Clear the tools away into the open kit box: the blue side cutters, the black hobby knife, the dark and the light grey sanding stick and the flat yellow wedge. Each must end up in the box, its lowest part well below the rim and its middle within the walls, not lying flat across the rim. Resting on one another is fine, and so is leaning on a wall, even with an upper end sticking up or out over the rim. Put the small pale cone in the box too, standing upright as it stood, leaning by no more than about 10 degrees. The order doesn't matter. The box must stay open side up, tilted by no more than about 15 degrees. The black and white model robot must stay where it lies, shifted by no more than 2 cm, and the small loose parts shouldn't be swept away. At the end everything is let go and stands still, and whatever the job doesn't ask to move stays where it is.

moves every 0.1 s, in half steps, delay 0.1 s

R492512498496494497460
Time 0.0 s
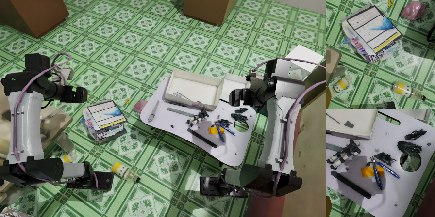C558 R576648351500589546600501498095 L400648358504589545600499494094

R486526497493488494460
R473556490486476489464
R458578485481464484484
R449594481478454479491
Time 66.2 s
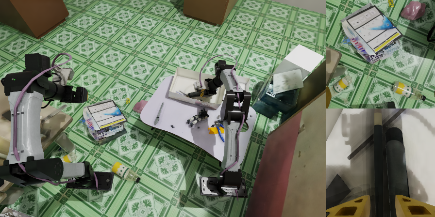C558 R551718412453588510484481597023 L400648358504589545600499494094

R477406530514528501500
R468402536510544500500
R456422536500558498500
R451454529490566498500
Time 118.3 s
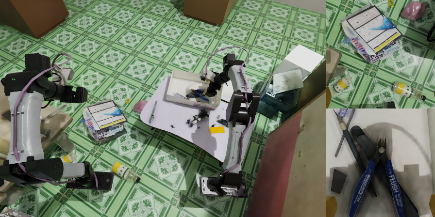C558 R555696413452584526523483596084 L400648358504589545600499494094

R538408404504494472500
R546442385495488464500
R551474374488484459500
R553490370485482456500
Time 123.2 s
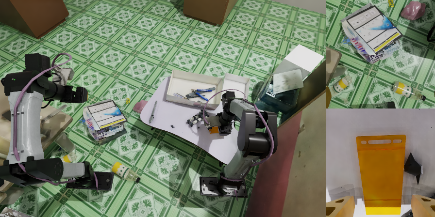C558 R572721354500600499490501599051 L400648358504589545600499494094

R502516500
R502510500
R500506500
R500504500
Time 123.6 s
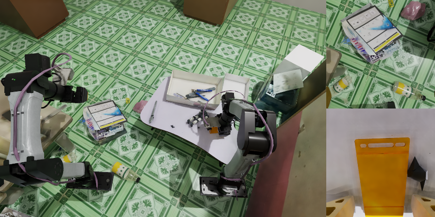C558 R572723354500600499490501599051 L400648358504589545600499494094

R500504500
R500504500
R500504500
R500504500
R500504500
R500504500
R500504500
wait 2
R500504500
R500504500500500500460
R502504500500500500460
R501504496498500500466
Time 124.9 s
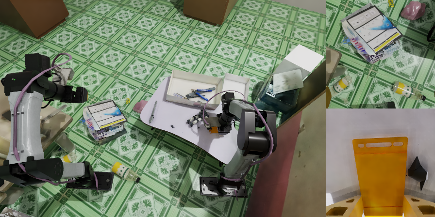C558 R572723355500600500490500600035 L400648358504589545600499494094

R501504496498500500466
R499504496498498500466
R501504496
R501504496
R501504496
R501504496
R501504496
R501504496
R501504496
R498504498
R499504496
R501502496
R501504496
R501504496
R501502496
R501484496
R501466496
R500430498
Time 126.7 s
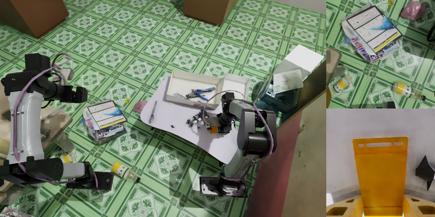C558 R571722354499600498490502599035 L400648358504589545600499494094

R500396502
R504368521506502499490
R506358530511502498490
R507368536511506498490
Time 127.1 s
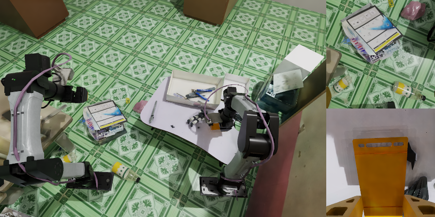C558 R572707359500600501490499600035 L400648358504589545600499494094

R510382543508508500490
R513398556510512500490
R514416568512514502490
R517436575512514502490
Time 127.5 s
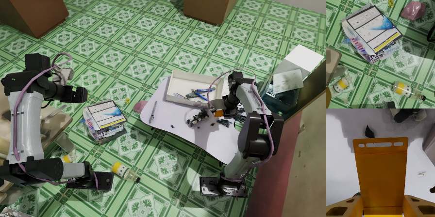C558 R574693371500600509495491599035 L400648358504589545600499494094

R516444581511516504490
R515442587516516503490
R514442591518516504490
R510446592520516504490
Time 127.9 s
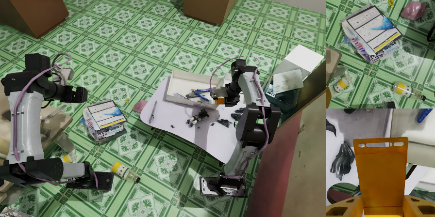C558 R576689384500599515501485599035 L400648358504589545600499494094

R505450595519516506490
R492460596521518506490
R480470596521518506490
R461486588521518506490
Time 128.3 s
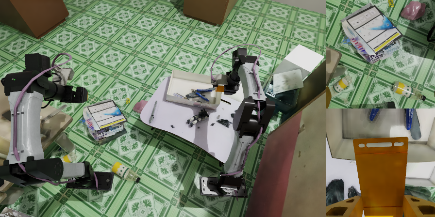C558 R578686400500597524510476597035 L400648358504589545600499494094

R443494586521516506490
R430514580519514506490
R432524580519514506490
R447542567516514503490
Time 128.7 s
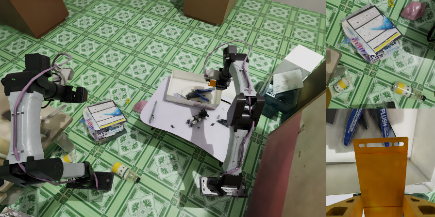C558 R566694410498596527516473595035 L400648358504589545600499494094

R461554559512514502490
R478564547506512499490
R487576534498508500490
R493576523494506499490
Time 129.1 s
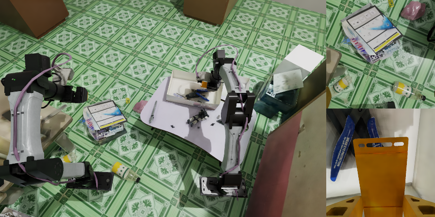C558 R562706415498597526520475595035 L400648358504589545600499494094

R495566515492504498490
R497536516496502497490
R496512520
R496490520507500497490
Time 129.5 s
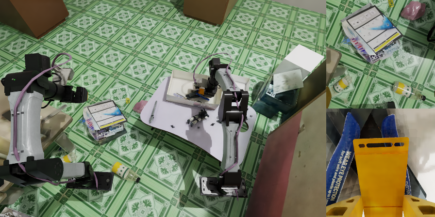C558 R562718415498598519522482596035 L400648358504589545600499494094

R497490516505500497490
R497490514
R497490514505500497490
R498488512
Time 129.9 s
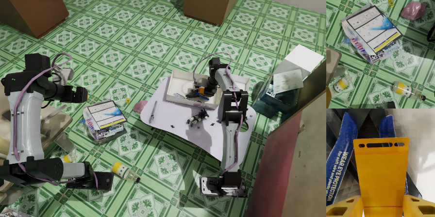C558 R562718415498598520521481596035 L400648358504589545600499494094

R498488512
R498488512
R496490507
R497490504
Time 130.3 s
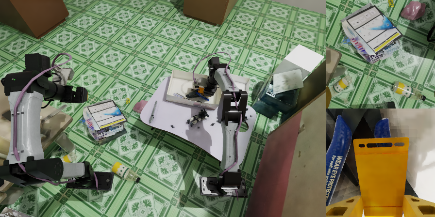C558 R562718417499598521521480596035 L400648358504589545600499494094

R500492502
R502492502
R500492502
R500494500
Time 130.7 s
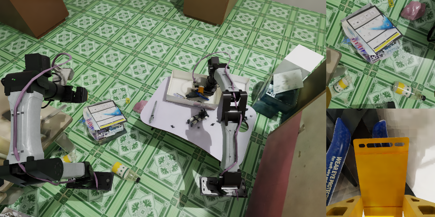C558 R562717417500598521521479596035 L400648358504589545600499494094

hold
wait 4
R500498498500500500516
R500498498500500500516
R500496500500500500515
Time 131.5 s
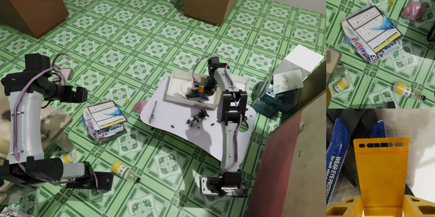C558 R562717417500598521521480596050 L400648358504589545600499494094

R500496500
R500496500
R500496500
R500480502504500501500
R500466502508500500500
R502428500514502501500
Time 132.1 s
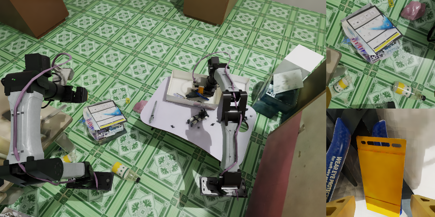C558 R562717416500598521521480596050 L400648358504589545600499494094

R502392500520504502500
R509358486525514507500
R517346465526522513500
R526360434518536522500
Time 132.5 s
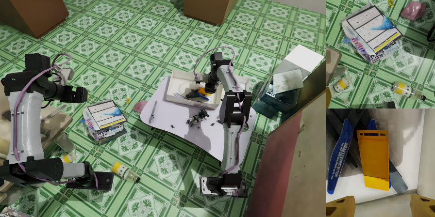C558 R562697412498595531527471592050 L400648358504589545600499494094

R533378419512546529500
R540410404505556534500
R539434392500560539500
R532460382497562542500
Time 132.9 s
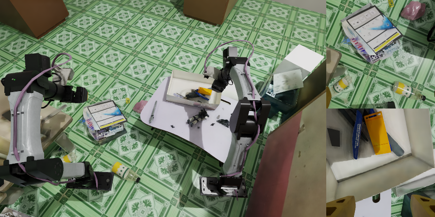C558 R568682398495594535551472581050 L400648358504589545600499494094

R529472381497564544500
R524496382499566545500
R523514390501566545500
R516558413502556541500
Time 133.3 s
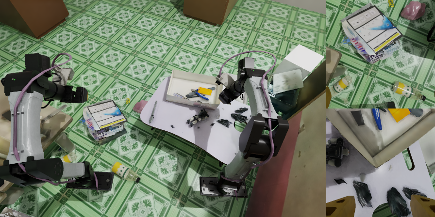C558 R573682374488594533579489560050 L400648358504589545600499494094

R513590439503546535500
R506608479505530524500
R503610507509518514500
R504576531517508506500
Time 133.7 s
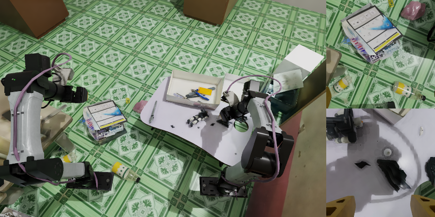C558 R574699361482594530590503543050 L400648358504589545600499494094

R506556538518504502500
R506530538516502501500
R506514532512500502500
R503506523508500502500
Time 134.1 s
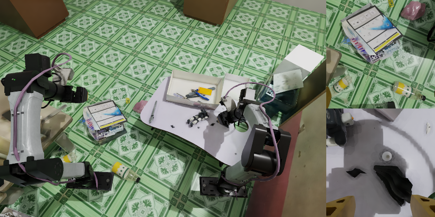C558 R574705364483592536591500542050 L400648358504589545600499494094

R503506517
R501506513
R502508511
R502506509
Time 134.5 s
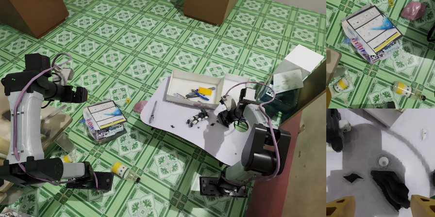C558 R574706365483591537591500542050 L400648358504589545600499494094

R501502506
R501500504
hold
hold
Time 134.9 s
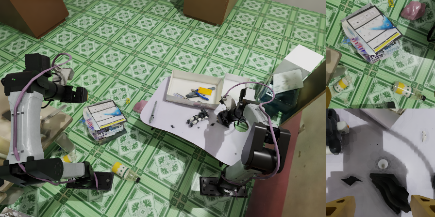C558 R574706366482591538591501542050 L400648358504589545600499494094

hold
hold
R499510506500500500484
R496522511500500500484
R491542523502500500491
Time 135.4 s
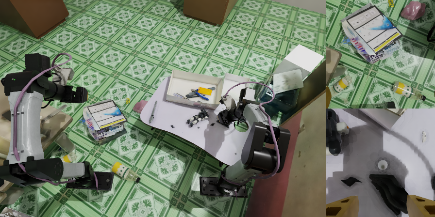C558 R575707366482591538591501541035 L400648358504589545600499494094

R488558530
R486564530
R483562531
R487546526
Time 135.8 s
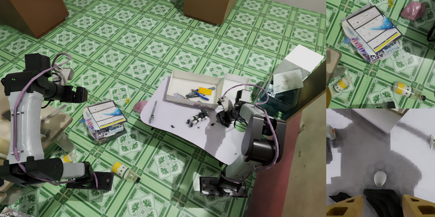C558 R573718371481591537591503541035 L400648358504589545600499494094

R491534523
R493520513
R496510507
R496506499
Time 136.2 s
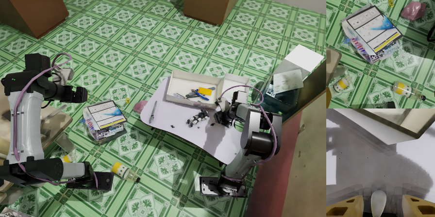C558 R573721373481590539591502541035 L400648358504589545600499494094

R497506495
R497508495
R495508493
R497506493
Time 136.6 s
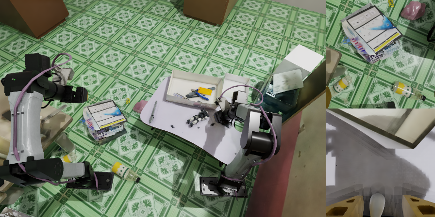C558 R572721373481590539591501541035 L400648358504589545600499494094

R499506496
hold
hold
hold
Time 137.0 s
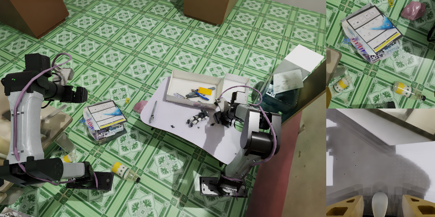C558 R572722373482591538591500541035 L400648358504589545600499494094

hold
R500500500500500502473
R500500500500500502473
R498500500500500502487
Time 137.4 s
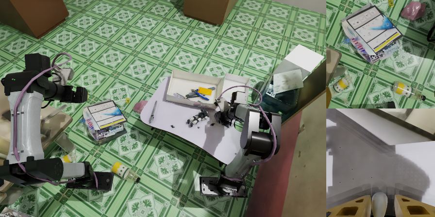C558 R572722373482591538591500541013 L400648358504589545600499494094

hold
hold
hold
R500486502502500500490
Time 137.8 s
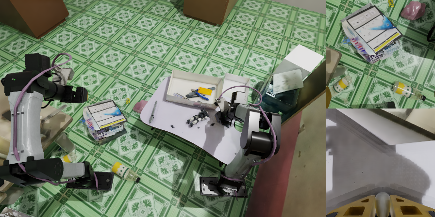C558 R572722373482591538591500541013 L400648358504589545600499494094

R500472502506500499490
R501442504513498499490
R501412506519498498490
R502384511526498495490
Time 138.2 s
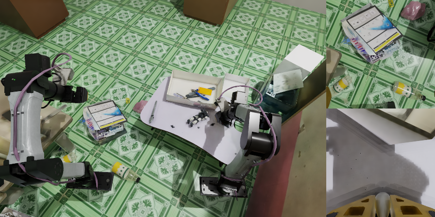C558 R572718373483590540591499541013 L400648358504589545600499494094

R501372513530498494490
R500372518527500495490
R499374522527500495490
R491378535523500497490
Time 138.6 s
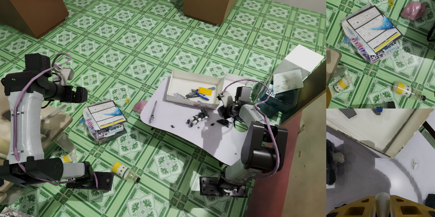C558 R573702375485584552591491540013 L400648358504589545600499494094

R483382541521500496490
R472390557516502499490
R468400565515506499490
R466420577506508501490
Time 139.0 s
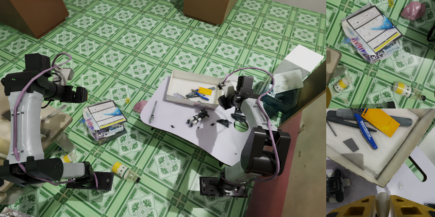C558 R567683386484578561591487540013 L400648358504589545600499494094

R465444581500510502490
R464460585495512505490
R463462582493512505490
R460462584493512505490
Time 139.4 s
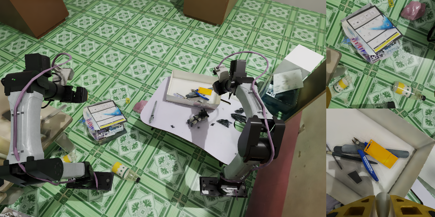C558 R561678399484579560592490539013 L400648358504589545600499494094

R458462583493512503490
R451474578493514505490
R445486570491514504490
R435504560491514504490
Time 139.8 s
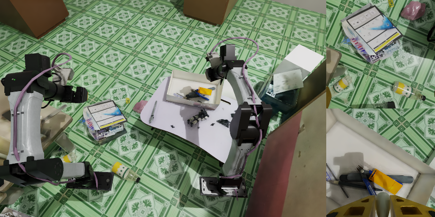C558 R550674416483579558593494536013 L400648358504589545600499494094

R430516553491512504490
R425532538491512502490
R426542530493512503490
R430552520494512501490
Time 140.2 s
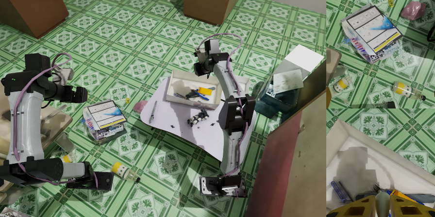C558 R537680422482582554594498534013 L400648358504589545600499494094

R434556521496512501490
R444562523496512499490
R452566527498512500490
R466572526496510497490
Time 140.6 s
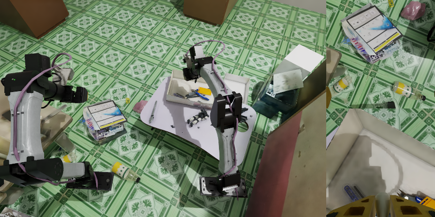C558 R526694422483586547595501532013 L400648358504589545600499494094

R477576524496510497490
R489578522495508495490
R496578520493506494490
R500562518495504495490
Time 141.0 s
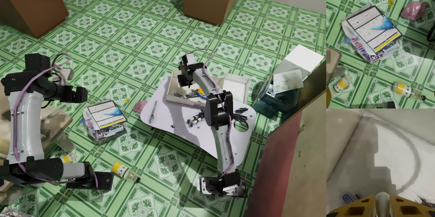C558 R522710422485590540596503529013 L400648358504589545600499494094

R501546515499502496490
R501518513
R501496515507502497490
R501492515507502497490
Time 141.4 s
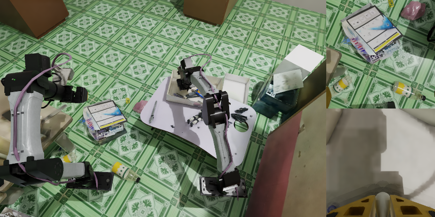C558 R522717423486592537596503529013 L400648358504589545600499494094

R501492513505502497490
R502492511505502497490
R502492511505502497490
R503494507
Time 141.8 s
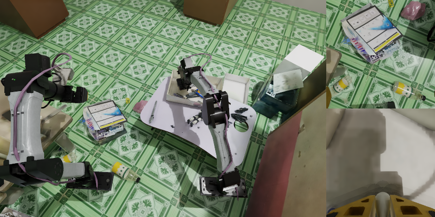C558 R523717423487592538596502528013 L400648358504589545600499494094

R501494506
R499496504
hold
hold
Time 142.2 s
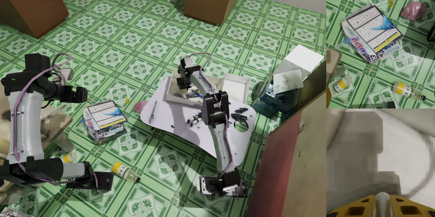C558 R523716424488591539596501528013 L400648358504589545600499494094

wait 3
R500510502
R500518502
R500526500
R502530498
R503534495
